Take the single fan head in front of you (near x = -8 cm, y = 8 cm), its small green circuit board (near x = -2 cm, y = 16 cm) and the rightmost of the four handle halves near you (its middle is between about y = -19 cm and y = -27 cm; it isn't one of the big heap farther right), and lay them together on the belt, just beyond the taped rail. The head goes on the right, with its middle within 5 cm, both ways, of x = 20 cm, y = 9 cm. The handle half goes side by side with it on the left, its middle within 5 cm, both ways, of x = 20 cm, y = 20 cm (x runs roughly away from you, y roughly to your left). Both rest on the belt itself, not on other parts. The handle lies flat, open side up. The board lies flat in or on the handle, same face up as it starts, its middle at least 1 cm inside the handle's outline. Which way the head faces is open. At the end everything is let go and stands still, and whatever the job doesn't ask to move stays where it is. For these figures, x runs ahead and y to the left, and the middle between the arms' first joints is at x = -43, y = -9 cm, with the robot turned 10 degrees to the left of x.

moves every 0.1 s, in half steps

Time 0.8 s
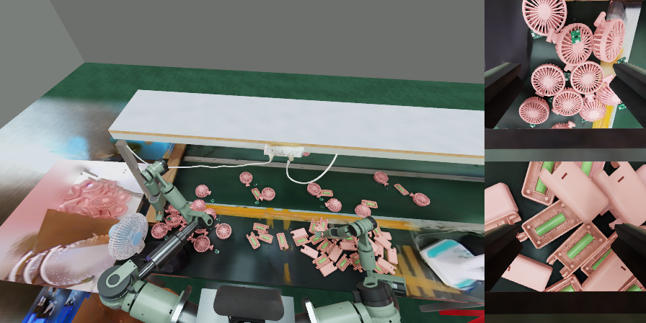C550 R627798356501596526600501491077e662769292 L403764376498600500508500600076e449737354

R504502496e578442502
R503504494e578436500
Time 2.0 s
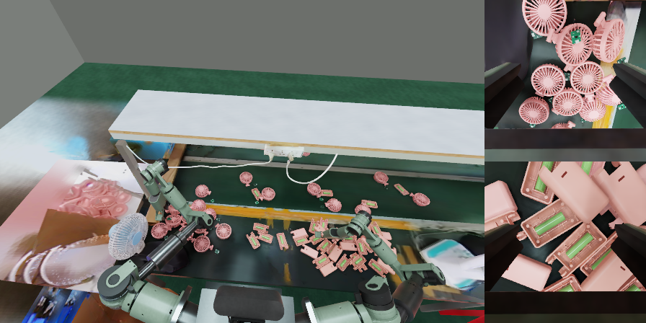C550 R627798356501597526600501492077e686745295 L403764376498600500508500600076e448737354

hold
hold
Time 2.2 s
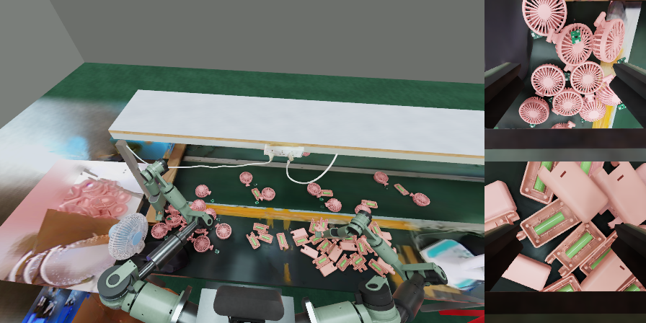C550 R627798356501597525600501492077e687744295 L403764376498600500508500600076e448737354

hold
hold
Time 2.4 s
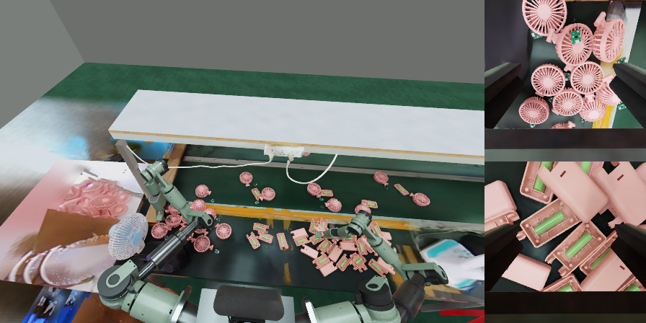C550 R627798356501597525600501492077e687743295 L403764376498600500508500600076e448737354

hold
hold
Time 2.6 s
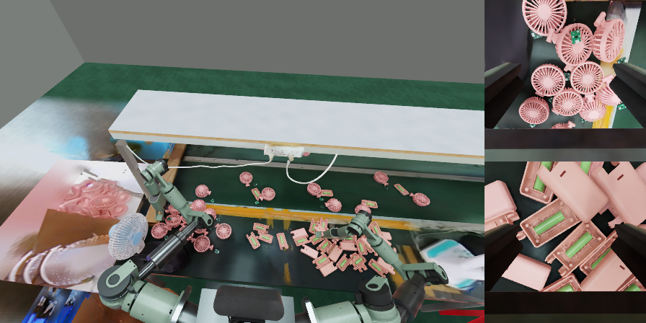C550 R627798356501597525600501492077e687743295 L403764376498600500508500600076e448737354

hold
R486500499 L513508507500504500500
R474498498498498500500 L525516512502508500500
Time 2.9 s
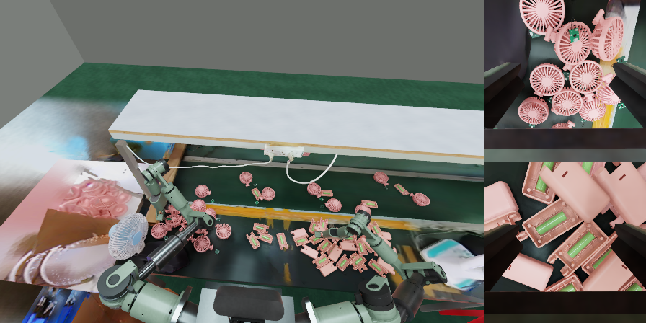C550 R627798356501597525600501491077e687743296 L404764377498600501509499600076e449737354

R452496498496492500500 L552534520504514500500
R434494497496490500500 L573548530504520500500e560522447
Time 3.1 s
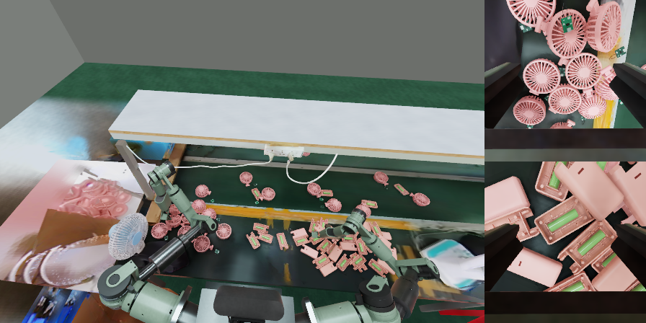C550 R620797355500597523600501495077e681746302 L411769380498600503516497599076e454740348

R417492497494490500494 L587558533504526498500e509566445
R407490498492488501494 L593562534506528498500
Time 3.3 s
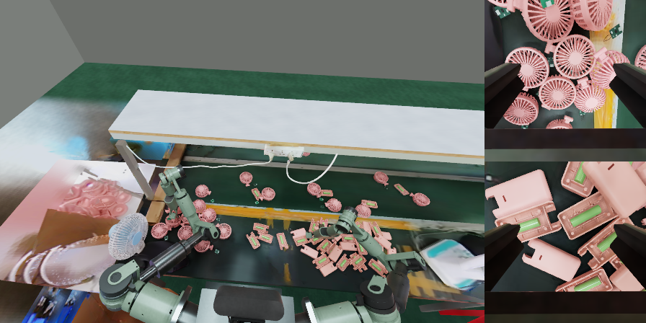C550 R611796355499598521600501499074e674749310 L421775385500600506525494597076e455747343

R402490498494488500493 L594566526502532498495
R399490496494488499500 L600562522500532496495
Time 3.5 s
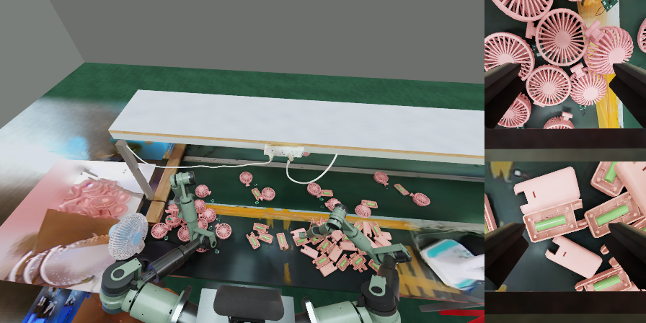C550 R600796354499598518600501503069e664751318 L432781387502600506535493593074e451755338

R397490496494486499500 L605550507497534492494
R397490496494486499500 L610544497493538491500
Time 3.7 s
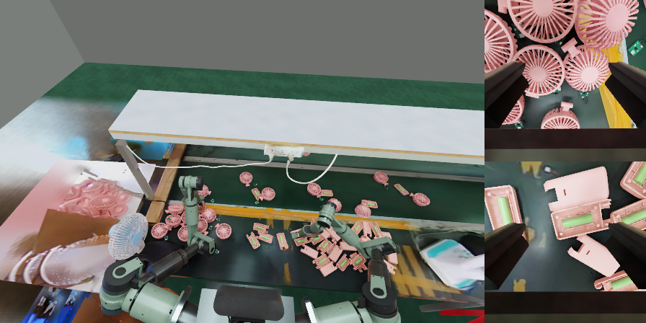C550 R589795354499599516600500508069e653753325 L443787388506600504547494588070e449759335

R401494496492488499495 L611530479487538489500
R405498496494488500495 L611518463483540487500
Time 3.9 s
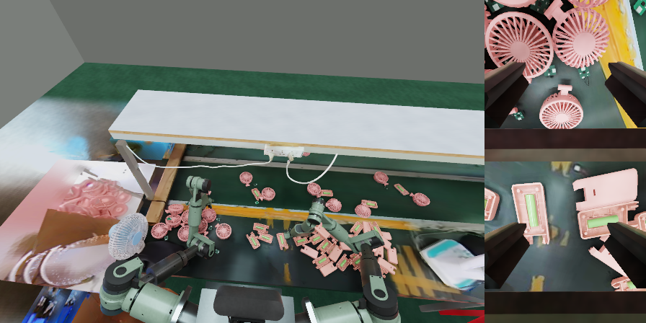C550 R579794353498599513599500512066e643753330 L456789385510599498560495580070e448761334

R422512498496490500495e417520517 L599524462483536491500
R436522499496492498500e430524504 L585534463483530493500
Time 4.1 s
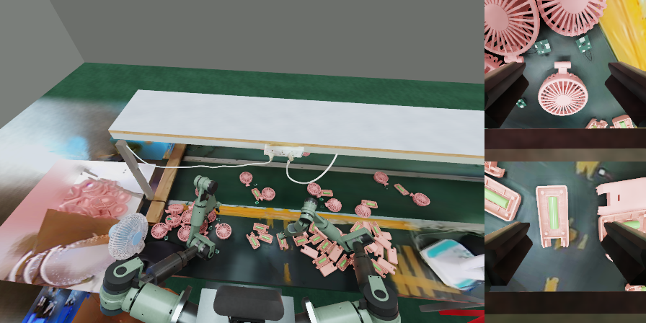C550 R571796354498599511599500515064e635755332 L466792381512599490569499572070e448761334

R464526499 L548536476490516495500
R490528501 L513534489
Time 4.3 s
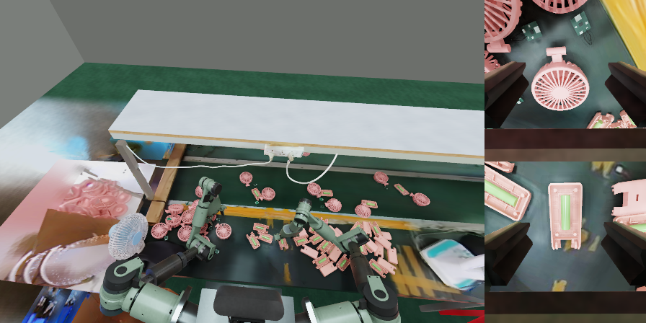C550 R568798353498599511599500517064e632757332 L470795379513598487573499568070e447761333

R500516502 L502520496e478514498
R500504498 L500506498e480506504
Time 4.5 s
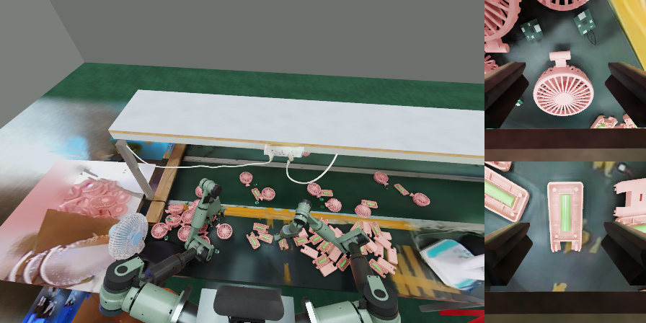C550 R568800353498599510599500517064e633757331 L470798378513598486573500569070e445763333

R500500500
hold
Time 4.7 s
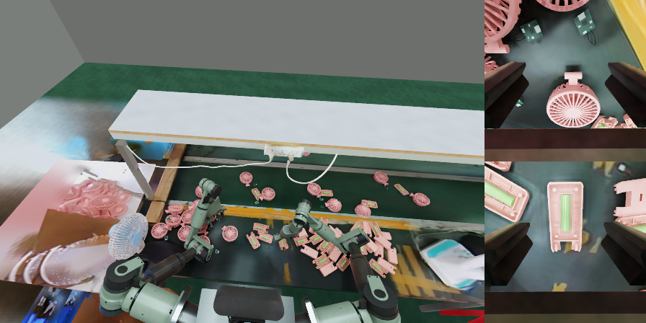C550 R568800353498599510599500517064e633757331 L470798378513598486573500569070e445763333

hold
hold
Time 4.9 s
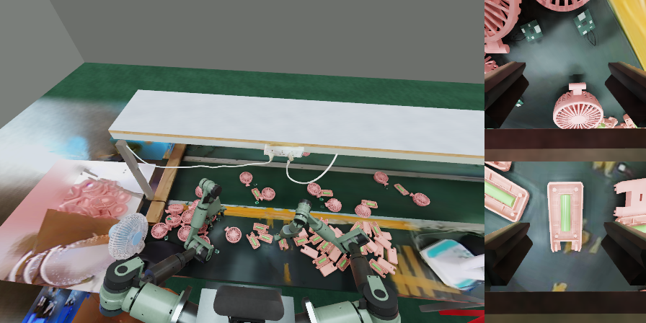C550 R568800353498599510599500517064e633757331 L470798378513598486573500569070e445763333

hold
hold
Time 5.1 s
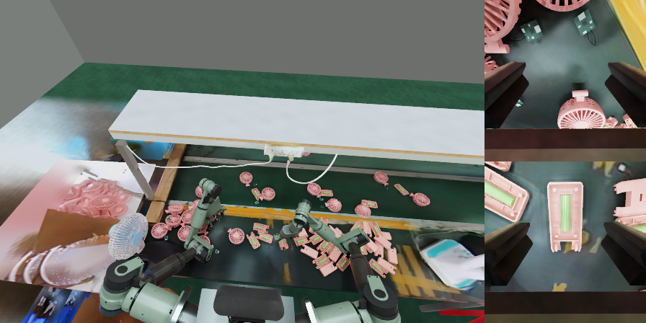C550 R568800353498599511599500517064e633757331 L470798378513598486573500569070e445763333

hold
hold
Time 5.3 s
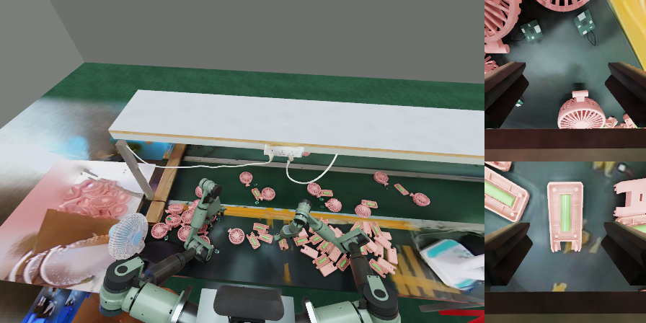C550 R568800353498599511599500517064e633757331 L470798378513598486573500569070e445763333

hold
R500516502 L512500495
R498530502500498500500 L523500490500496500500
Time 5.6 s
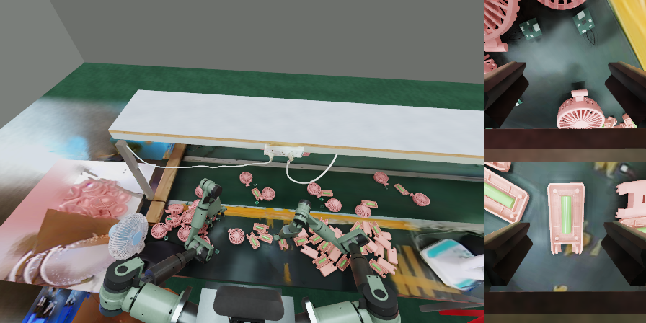C550 R568802354498599511599500517064e633758330 L472798378513598486572500569070e445763332

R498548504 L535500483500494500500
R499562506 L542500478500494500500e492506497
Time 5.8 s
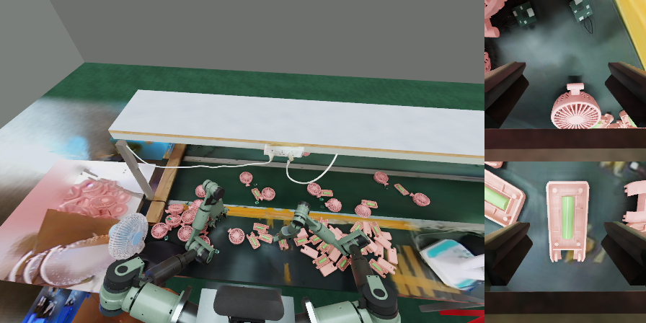C550 R567806354498599511598500518064e634760329 L475798377513598487570500571070e446764332

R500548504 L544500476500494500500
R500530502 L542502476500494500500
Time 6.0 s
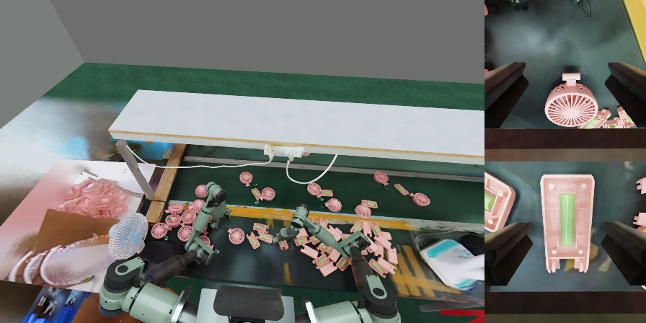C550 R567812355498599510598500518064e635762326 L481798373514598487568500574070e445764331

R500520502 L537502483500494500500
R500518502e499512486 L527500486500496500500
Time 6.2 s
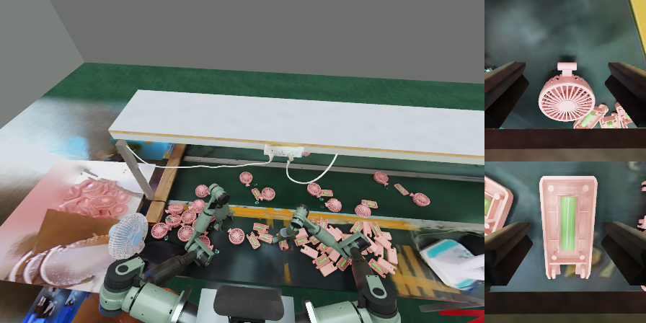C550 R568814355498599511598500517064e636762325 L484798372514598488566500575070e446764331

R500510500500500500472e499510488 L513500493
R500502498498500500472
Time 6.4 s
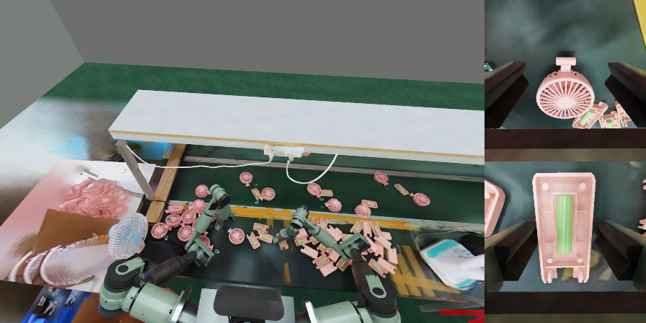C550 R568815355499599510598499517050e636763324 L486798371514598488566500575070e446764330

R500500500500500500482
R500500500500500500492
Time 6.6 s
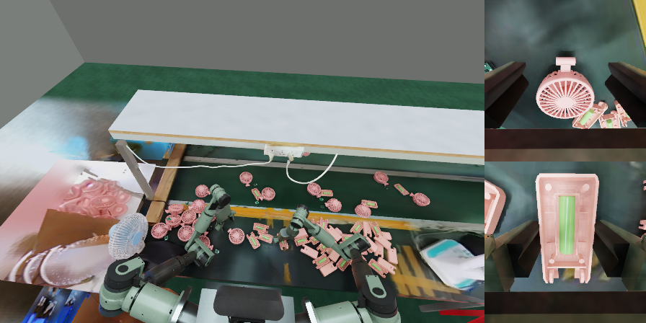C550 R568815355499599510598500517045e636763324 L486798371514598488566500575070e446764330

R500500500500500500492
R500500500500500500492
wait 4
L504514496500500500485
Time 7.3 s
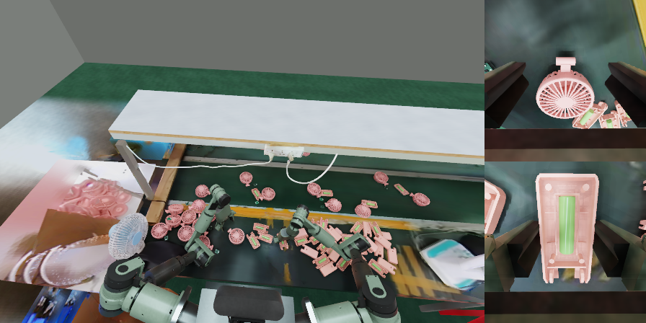C550 R568815355499599510598500517045e636763324 L486798371514598488566500575070e446764330

L505528494500500500485
L507544493500502500482
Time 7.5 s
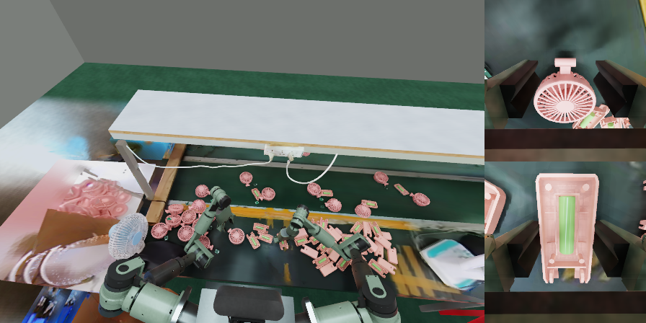C550 R568815355499599510598500517045e636763324 L486801371515598488566499575053e445766329

L509558491500502500495e461524491
L505546492e456518502
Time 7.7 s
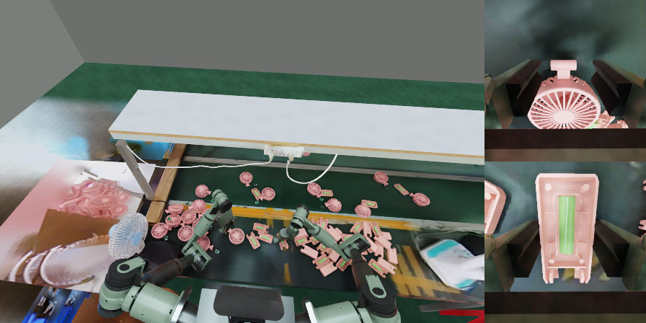C550 R568815355499599510598500517045e636763324 L488808369515598488566499575048e441769328

L500530496
L500520498
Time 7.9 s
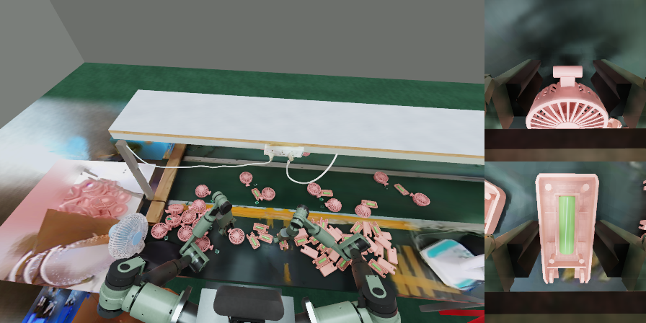C550 R568815355499599510598500517045e636763324 L488811369515598488566500575048e439770327

L502516498
L502508498500500500460e475500512
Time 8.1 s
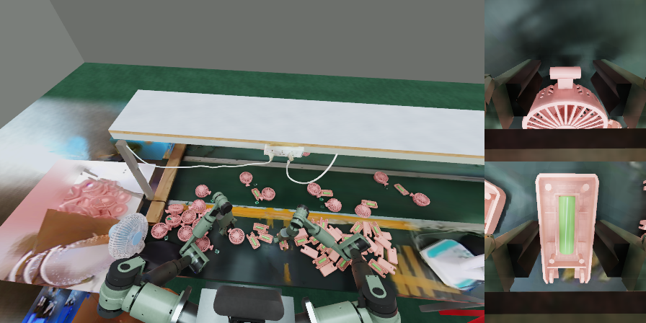C550 R568815355499599510598500517045e636763324 L488812369515598488566499575048e438770327

L500502500500500500460e475498516
L496500502500500502464
